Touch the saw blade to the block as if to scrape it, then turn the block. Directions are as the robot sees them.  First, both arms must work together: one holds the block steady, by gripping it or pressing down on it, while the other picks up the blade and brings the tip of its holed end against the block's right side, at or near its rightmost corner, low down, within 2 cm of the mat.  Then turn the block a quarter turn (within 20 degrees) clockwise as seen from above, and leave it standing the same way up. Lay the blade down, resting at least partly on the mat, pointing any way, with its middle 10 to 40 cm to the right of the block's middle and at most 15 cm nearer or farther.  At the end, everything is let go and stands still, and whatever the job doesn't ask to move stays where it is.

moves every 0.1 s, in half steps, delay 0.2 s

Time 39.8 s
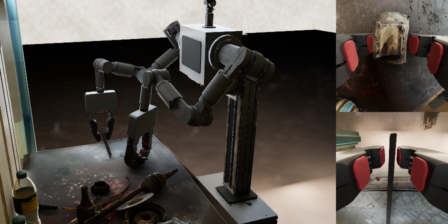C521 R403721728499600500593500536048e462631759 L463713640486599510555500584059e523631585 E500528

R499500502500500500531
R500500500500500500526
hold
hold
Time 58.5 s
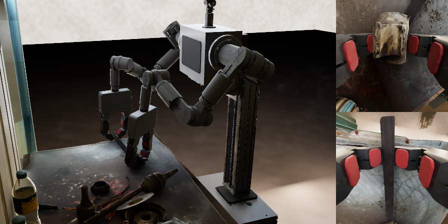C521 R426713709497600505587500549003e464631755 L463714639487599509555500584059e523631585 E500528

hold
R497500503
R494498511
R488498521
R482500528
R481500530498504499500
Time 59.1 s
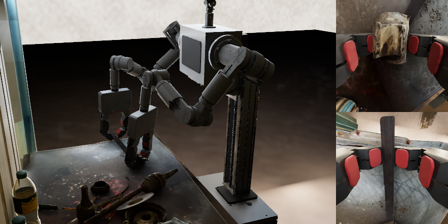C521 R425713710497600504587501550003e464631757 L463714639487599509555500584059e523631585 E500528

R483500526498508499500
R482500528499508497500 L500498500500508500500
R481502530497508497500 L500498500500516500500
R480502527496510499500 L501498498500526500500e498498495
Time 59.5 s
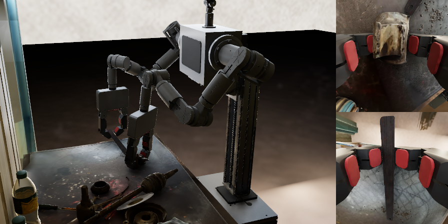C521 R421713716498600503588500547003e462631761 L463714639487599509556500583059e523631584 E500528

R480504527496510499500 L501496498500532500500e496496492
R484508522496508499500 L501496498500534500500
R487512519496506499500 L501496498500534500500
R492516512 L499498497500534500500
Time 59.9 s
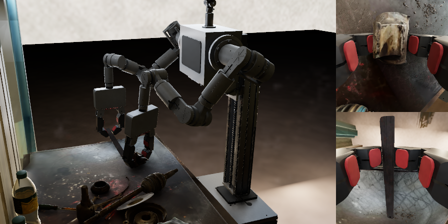C521 R416713722499600501591500540003e461631766 L463713640489599512571499570059e522630583 E500528

R494518506498502499500 L501498498500534500500
R496516505 L501498498500534500500
R499514504498502499500 L501498498500534500500
R499512502 L498498499500534500500e493488502
